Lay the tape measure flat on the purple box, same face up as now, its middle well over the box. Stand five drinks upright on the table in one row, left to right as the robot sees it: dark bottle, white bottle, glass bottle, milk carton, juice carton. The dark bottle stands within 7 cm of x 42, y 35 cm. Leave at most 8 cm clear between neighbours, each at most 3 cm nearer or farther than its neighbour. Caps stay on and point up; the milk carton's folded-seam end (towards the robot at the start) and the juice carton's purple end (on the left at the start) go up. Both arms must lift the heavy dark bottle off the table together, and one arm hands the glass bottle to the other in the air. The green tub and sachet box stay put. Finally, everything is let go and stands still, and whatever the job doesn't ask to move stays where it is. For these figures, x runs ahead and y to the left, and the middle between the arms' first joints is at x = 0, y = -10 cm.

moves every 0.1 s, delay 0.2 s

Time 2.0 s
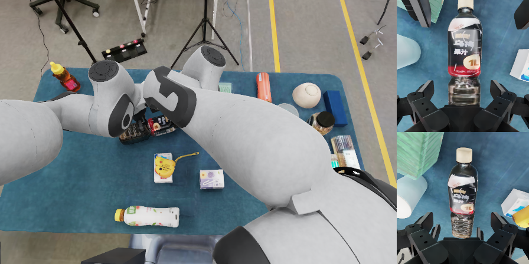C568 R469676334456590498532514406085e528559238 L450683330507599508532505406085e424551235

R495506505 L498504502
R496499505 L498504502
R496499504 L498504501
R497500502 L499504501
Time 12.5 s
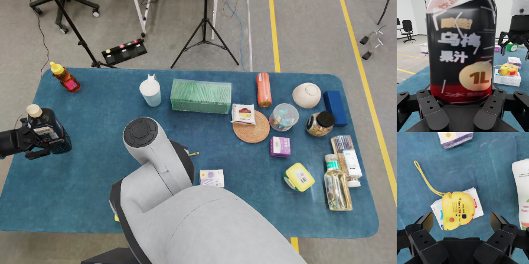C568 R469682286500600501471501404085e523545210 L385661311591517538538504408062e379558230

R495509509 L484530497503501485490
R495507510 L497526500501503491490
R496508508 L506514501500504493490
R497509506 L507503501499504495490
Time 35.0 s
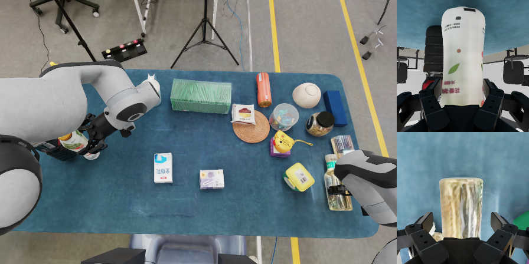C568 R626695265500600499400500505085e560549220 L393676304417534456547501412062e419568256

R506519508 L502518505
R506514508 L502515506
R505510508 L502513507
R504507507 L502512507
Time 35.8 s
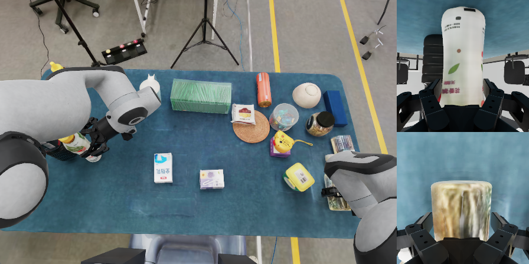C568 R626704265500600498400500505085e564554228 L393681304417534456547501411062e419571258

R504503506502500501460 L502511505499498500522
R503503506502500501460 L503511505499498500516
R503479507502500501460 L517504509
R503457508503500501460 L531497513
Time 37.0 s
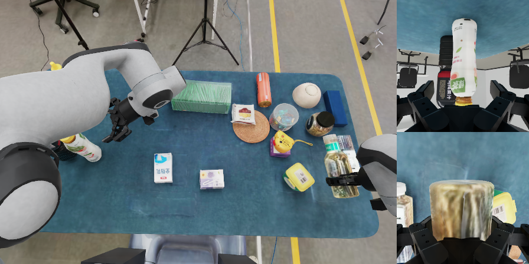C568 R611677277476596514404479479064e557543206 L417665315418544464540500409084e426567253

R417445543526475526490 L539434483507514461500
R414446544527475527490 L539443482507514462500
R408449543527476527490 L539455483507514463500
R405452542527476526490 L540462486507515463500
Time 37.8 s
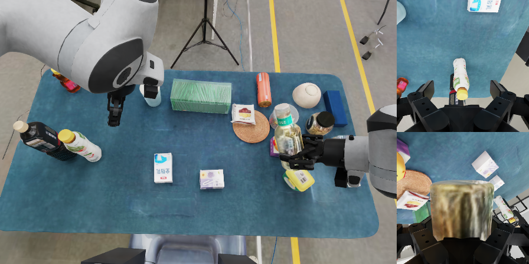C568 R559654295424561525445461426064e553542203 L443625312465593490509493401084e425541209

R401488530522482522490 L527506495506509474500
R401491528521483522490 L517526496504506483500
R401495526520484521490 L511530497502503490500
R401497524519485521490 L510525498500501493500
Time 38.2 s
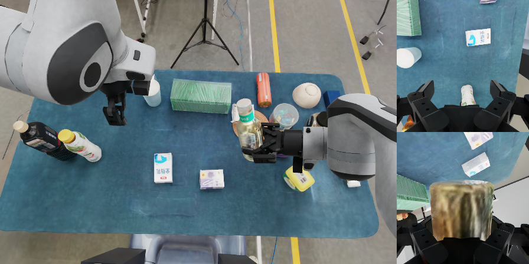C568 R529653301410540516469468410064e550544213 L453620310493600499495499400084e425539197

R402501522518487520490 L509513499500501494500
R403504521517488520490 L509506502501500494500
R404508519517489519490 L508503503501500494500
R404511518516490518490 L508504502500500494500
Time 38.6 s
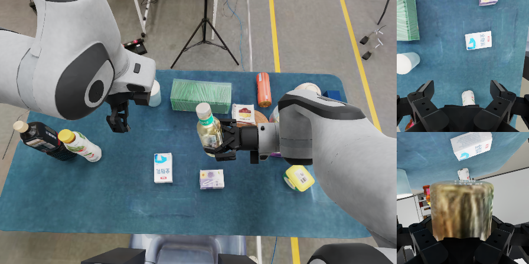C568 R499658304403524505489478403064e546550226 L454625309495600500493499400084e425539196

R405513517515491518490 L507504501500500495500
R406515516514492517490 L507504501500500495500
R419512517512494516490 L507504501500500495500
R432509518510496514490 L507504501500500495500
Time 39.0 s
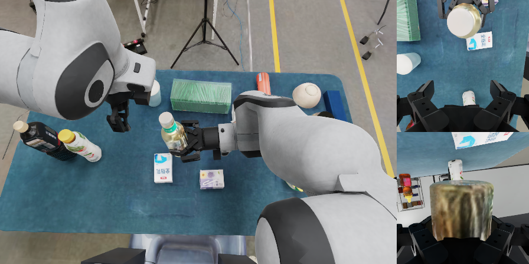C568 R471666304401513494504488401064e539560240 L454625309496600500493500400084e425539196

R458499519508499511490 L507504501500500495500
R478491521507501509490 L506504501500501496500
R491483521506503507490 L503504501500501497500
R495479519505503507490 L501503501
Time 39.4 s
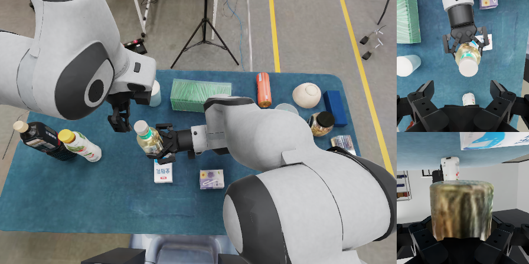C568 R452674303401506487513494401064e533570249 L455626309498600500493500400084e425539196

R496477516505503507490 L501502501
R495478515505503507490
R495479514504503506490
R495479513504503506490
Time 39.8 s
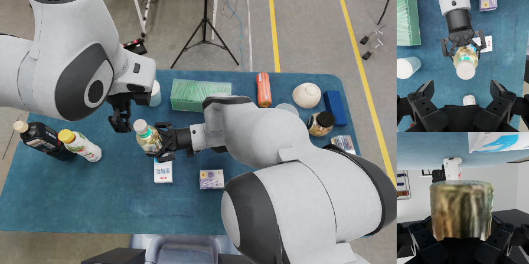C568 R452675305401505487513495401064e533572250 L456626309500600500492500400084e425539196

R495479513504503506490
R495479513504503506490
R495479513504503506490
R495479513504503506490
R496481511504502506490
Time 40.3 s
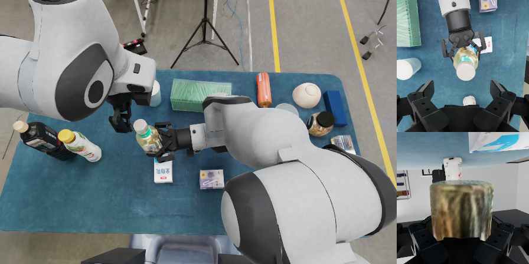C568 R452675305401505487512495401064e533572250 L456626309500600500492500400084e425539196

R498486507503501504490
R499492503502501502490
R500495501
R501496499
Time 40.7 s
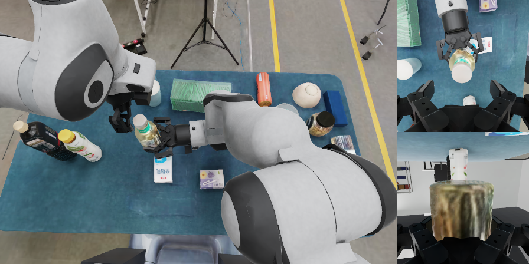C568 R451671308401501489511499401064e533572250 L456626309500600500492500400084e425539196

R501497499
R501497499
R501497499
R501497499
R501497499
R500497499
R500498498
R500498497
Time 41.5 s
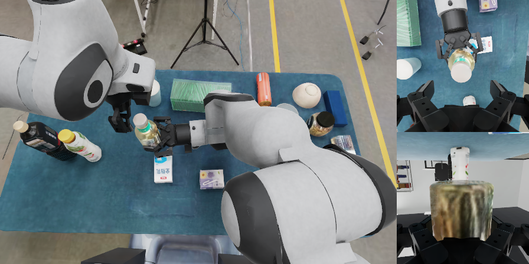C568 R451670309401501490510500401064e533572250 L456626310500600500492500400084e425539196

R499499497
R500499497
R500499497 L505509502
R500499497 L510519504
R499499497 L511528504
R499499497 L509534503
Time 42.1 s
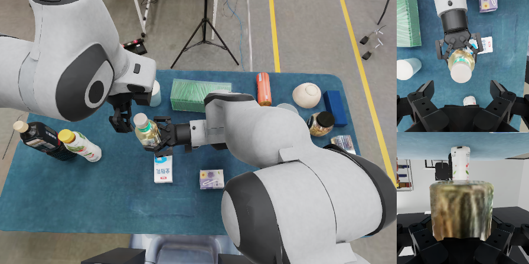C568 R451670309400500490510500400064e533572250 L456627310500600500492500400084e425539196

R499499497 L505534502
R499499497 L501531501500497501500
R499499497 L499525500500497502500
R500499497 L499520500500497502500
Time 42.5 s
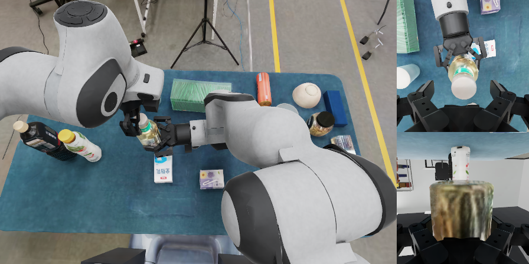C568 R451670309400500490510500400064e533572250 L459636311502600500490500400084e425539200

R500499498 L498514500501498502475
L498511500501498503475
L498507500501498503476
L498505500501498503491
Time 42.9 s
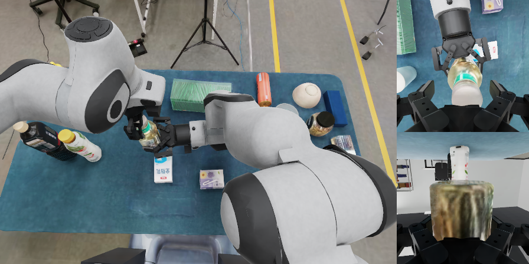C568 R451670308401500490510500401064e533571250 L459642311503600499491500400076e425540203

L498504501501498503460
L498503501501498503460
L498502501501498503460
L498502501501498503460
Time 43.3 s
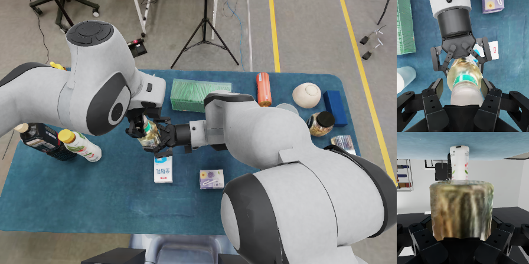C568 R451670309400501490510500400064e533571250 L460644310503600499491500400050e425540203

R498499496 L497501503501498503464
R498499496 L497501503501498503464
R498499496 L497501503501498503464
R498499496 L497501503501498503490
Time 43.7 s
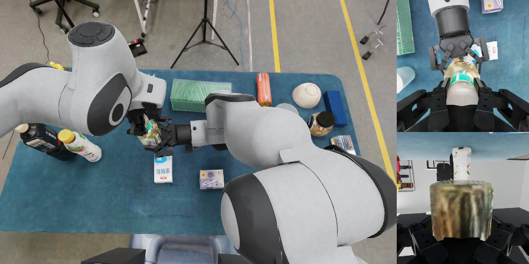C568 R451670309400501491509500400064e533571250 L460644310503600499491499400036e425540203

R498499496 L497501503501498503490
R498499496 L497501503501498503490
R498499497 L497501503501498502490
R498499497500498501522 L498501503
R498499497500498501522 L498501503
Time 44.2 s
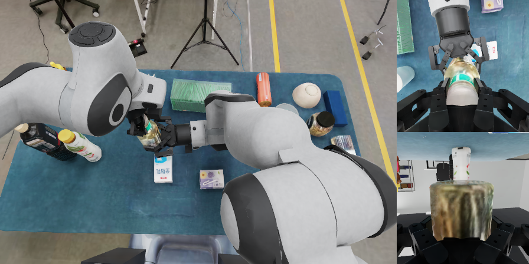C568 R451670309400501491509500400064e532571250 L460644310502600499492499400036e425540203

R498499497500498501522 L498501503
R499502499500499499515 L499500504
R519505503 L500497504
R537504505500500497500 L501495504
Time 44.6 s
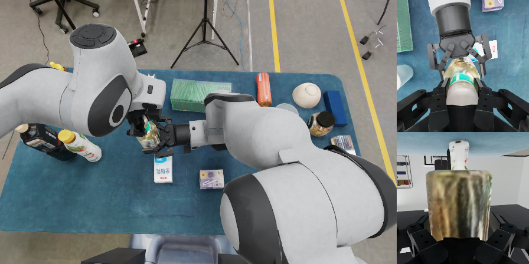C568 R450668308401498490510500401084e533571249 L459645309501600499493499400036e425540203

R557504508500501497500 L501494503
R573506511500501496500 L501493502
R564497511506497491500 L481493498
R548487510513492485500 L462493494
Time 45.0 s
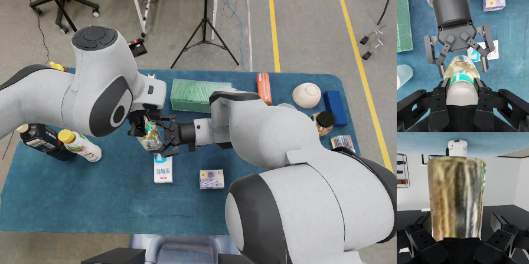C568 R457666308401498487513502401085e535569248 L459646310502600499493499400036e425540204

R525477509520488480500 L435493487
R509471509525484477500 L414492480502502501490
R501473509528483475500 L409493475503502501490
R500477510529484474500 L413494472504502501490
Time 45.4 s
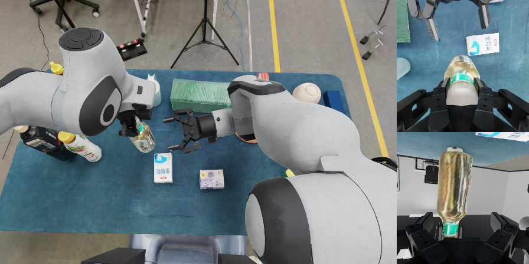C568 R471659308403510478523512403085e539564244 L449648310502600497494497400036e424540204

R502483510529484474500 L444505475504502501490
R506488510528485475500 L471515481503502500490
R508493510528485475500 L492511487503502500490
R508496511528485476500 L501503492502503500490
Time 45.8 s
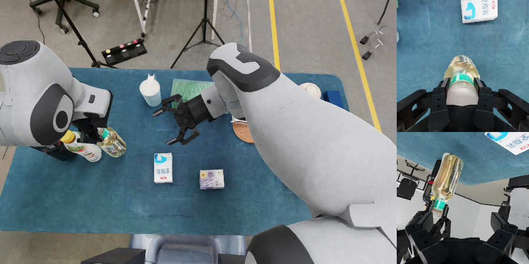C568 R469648307415540466547530417085e535554232 L424652306501600498495498400036e422539199

R507499509529485476500 L502494496502503500490
R506501508529485477500 L503490499502503500490
R505506504530484478500 L502489500502503500490
R505511500530484478500 L502489500502503500490
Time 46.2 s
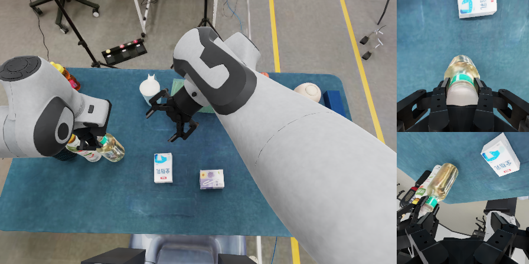C568 R469643305435568466570536438085e533548222 L423657303501600499495499400036e422539199

R505519494530484478500 L502489499502503500490
R505524490530483479500 L502489499502503500490
R504533484530483479500 L501489499502503500490
R503540480530483480500 L501489499
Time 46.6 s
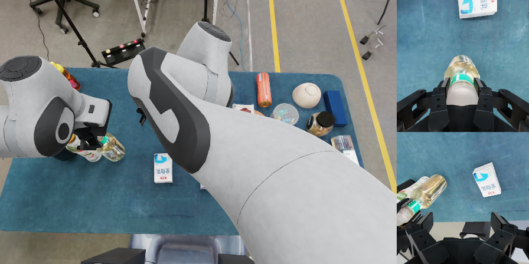C568 R468645303459589478588531464085e531544212 L423657304501600499495499400036e422539199

R502555473529484480500 L501489499
R501566467529484481500 L501489499
R500574465525486484500 L501489499
R498577466521488488500 L501489498
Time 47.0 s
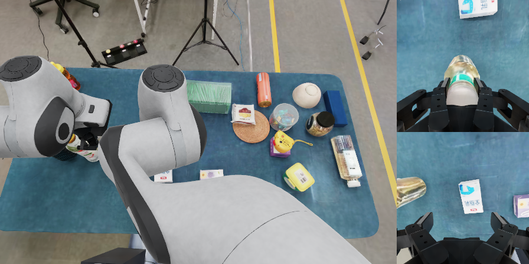C568 R468657294485599499598515490085e530542204 L423657304501600499495499400036e422539199

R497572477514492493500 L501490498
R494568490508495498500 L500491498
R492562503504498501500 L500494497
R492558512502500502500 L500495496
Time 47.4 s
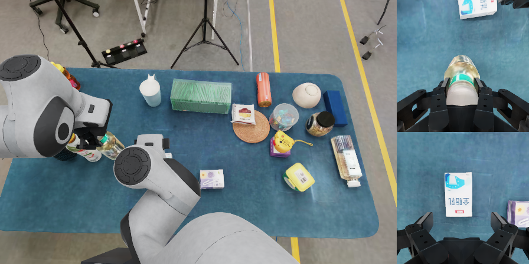C568 R469678281501598519600498505085e527542205 L423655304500600500492500400036e422539198

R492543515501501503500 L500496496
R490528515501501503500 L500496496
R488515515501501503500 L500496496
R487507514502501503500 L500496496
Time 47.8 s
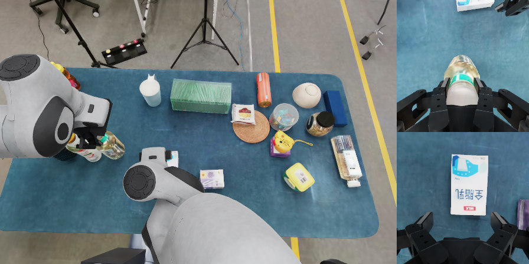C568 R470692279502598520600497507085e522546214 L423655304500600501492501400036e422539197

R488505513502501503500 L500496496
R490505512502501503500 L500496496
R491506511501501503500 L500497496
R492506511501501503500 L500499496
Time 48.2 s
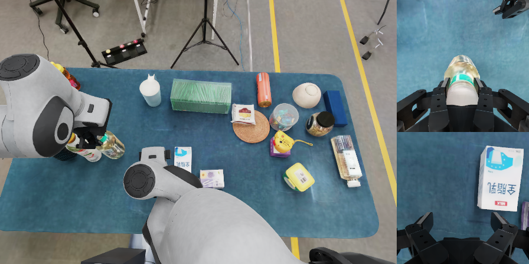C568 R469693280501598520600497507085e520547215 L423655304500600501492501400036e422539197

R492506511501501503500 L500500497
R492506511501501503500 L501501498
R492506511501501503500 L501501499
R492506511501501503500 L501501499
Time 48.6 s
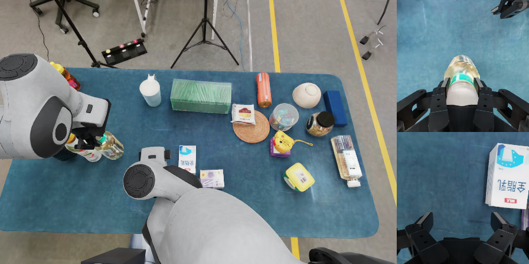C568 R469693280501598520600497507085e520548216 L423654304500600501492501400036e422539196

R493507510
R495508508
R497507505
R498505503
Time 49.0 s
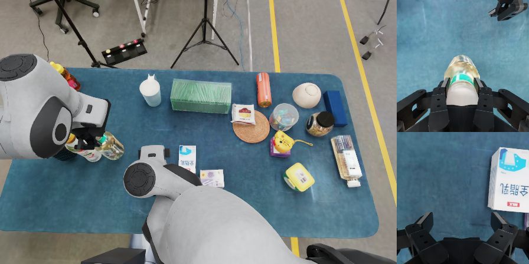C568 R468693282500598521600499506085e520548216 L423654304500600501492501400036e422539196

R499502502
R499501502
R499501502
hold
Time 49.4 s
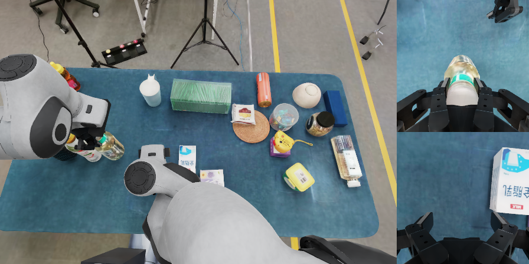C568 R467695282499598521600499506085e519549218 L423654303500600501492501400036e422539196

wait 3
R516497511503502500500 L500509501
R531492521506503500500 L500517501
R552486534509506501500 L500526502
R565481539511507501500 L500533504
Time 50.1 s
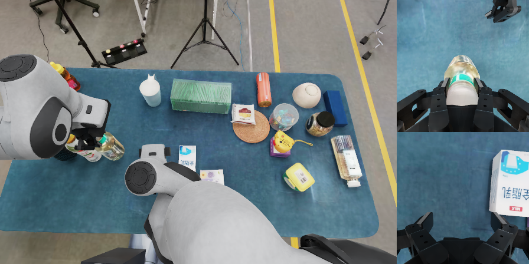C568 R469695284500597523600499505085e519549218 L423654303501600500492500400036e422539196

R556491528509507501500 L501536507
R540501514506505501500 L501537509
R516503500503503501500 L502533510
R500504494 L502529510
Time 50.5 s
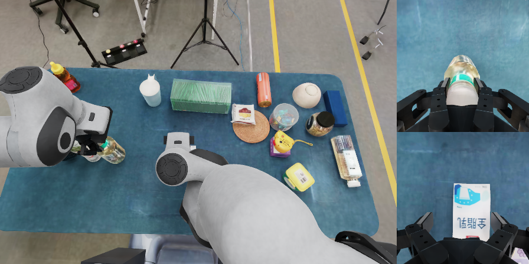C568 R487693297501594533600499499085e523549220 L423660301501600501493501400036e422539198

R494503493 L501524510
R494501495 L501520510
R496499497 L500516510
R498498499 L500514509
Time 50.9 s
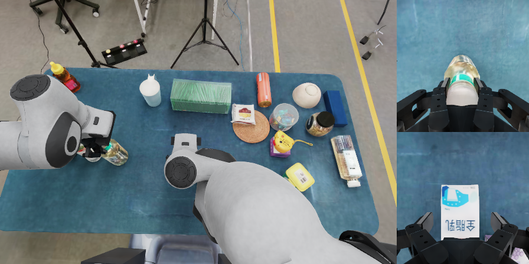C568 R490694297502594535600499497085e522549221 L423666301502600500493500400036e421539202

R499498499 L500512509
R498498499 L500511509
R498498499 L500511509500500502540
R498498499 L500511509500500502540
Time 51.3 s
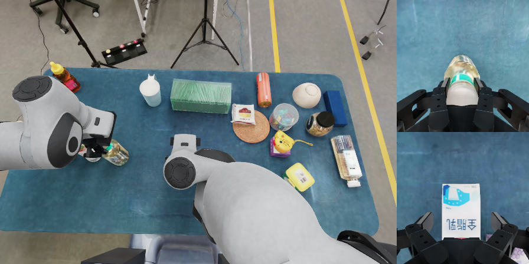C568 R490694297502594535600499497085e522549221 L423667302502600500493500400036e421539203

R498498499 L500511509500500502540
R498498499 L500512508499500502540
R498498499 L500494506499500502528
R498498499 L500477505499500501515
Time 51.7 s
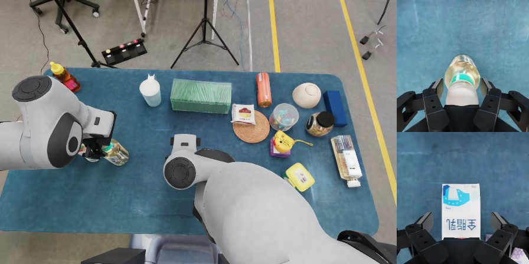C568 R490694297502594535600499497085e522549221 L423667302502600501493501400063e421539203

R499498499 L500457503
L499441500
L486434490
L474433480
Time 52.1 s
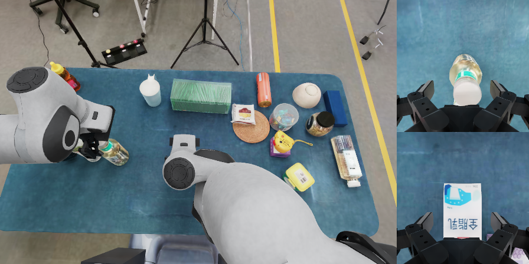C568 R489694297501594535600499498085e522549221 L423660304501600501492501400085e421539200

L457437468
L446441460
L439443457
L436445456
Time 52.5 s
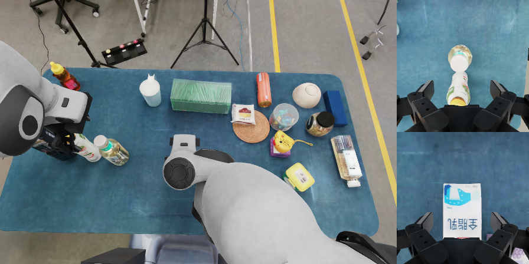C568 R489694297501594535600499497085e522549221 L415639299500600501492501400085e423539186

L444454463
L452463470498500503500
L470480482497500503500
L483493491497501503500
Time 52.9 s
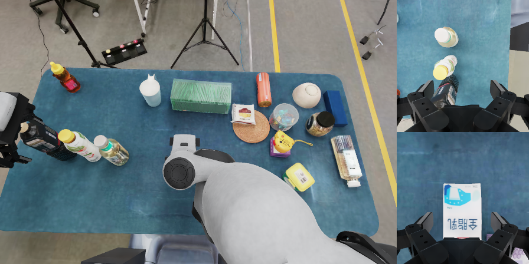C568 R489694297501594535600499497085e522549221 L397622288503600502493503400085e425542172

L490502497496501503500
L492505498496501503500
L492505499496501503500
L492505499496501503500
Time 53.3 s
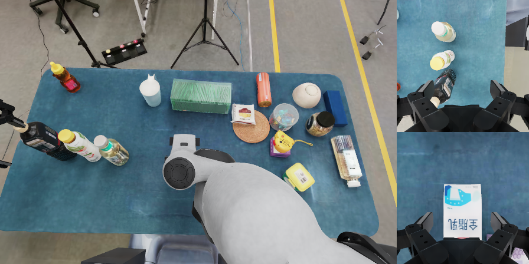C568 R489694297501594535600500497085e522549220 L393617285503600503493503400085e426543168

R501501498 L492505499496501503500
R501501498 L492505499496501503500
R501501498 L492505499496501503500
R501501498 L492505499497500503500
R501501498 L493505500497500503500
L495505502
L496505502
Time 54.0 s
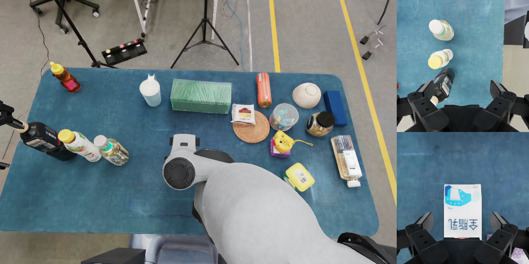C568 R489694297501594535600500497085e522549220 L392617284502600502493502400085e426543168

L496505502
L496505502
L496505502
L497504502
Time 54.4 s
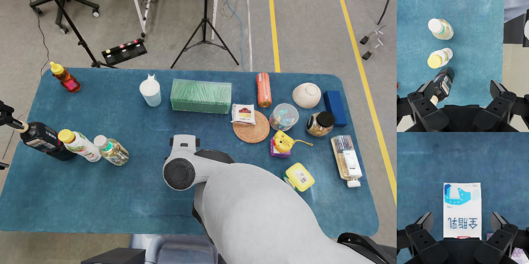C568 R489694296501594535600500497085e522549220 L392617284501600502492502400085e426543168

L497503502
L498501503
L499499503
L499498503
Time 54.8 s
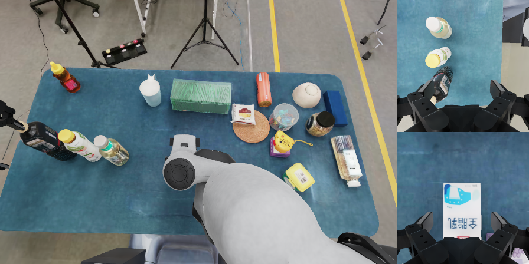C568 R489694297501594535600500497085e522549220 L391619284500600500492500400085e426543169

L499498503
L499498503
L499498503
L499499502
hold
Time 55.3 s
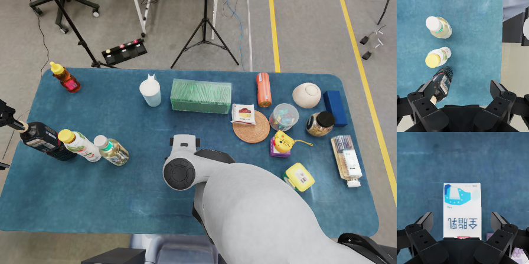C568 R489694297501594535600500497085e522549220 L391619284500600500492500400085e426542170

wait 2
R500508502
R499516504
R499526504
R498535504
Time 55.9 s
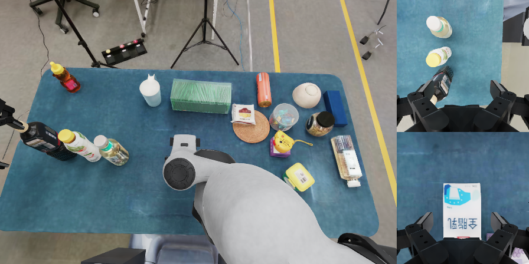C568 R489694297501594535600500497085e521549220 L391618284500600500492500400085e426542170

R497538506
R496538508
R495532510
R495526510
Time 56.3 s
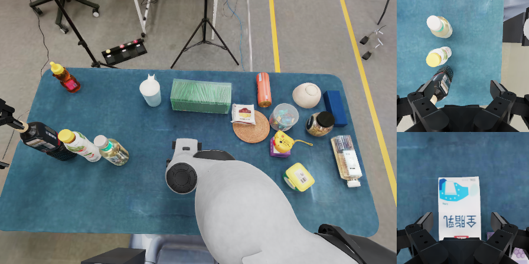C568 R490699295501594535600500495085e517552222 L391618284500600500493500400085e426542170

R495519509
R496513508
R497510507500498500460
R498509506499498500460
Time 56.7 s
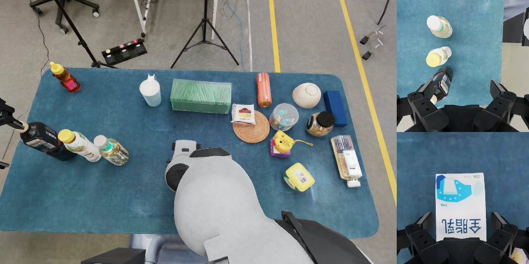C568 R490704296502594535600500495085e510556225 L391618284500600500493500400085e426542170

R498509505499498500460
R499509505499498500460e494508508
R499491504499498500460e522491502
R499474504499498500460
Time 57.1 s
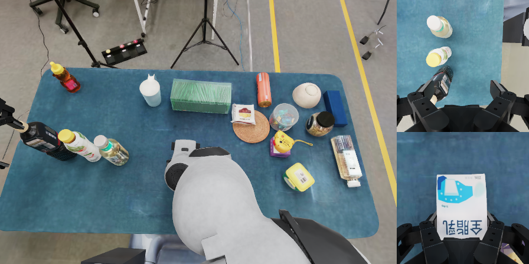C568 R489704296502594535600500495060e510556225 L391618284500600500493500400085e426542170

R495458503498499501460
R492444502497500503490
R486442500496502505490
R482446498495504506490
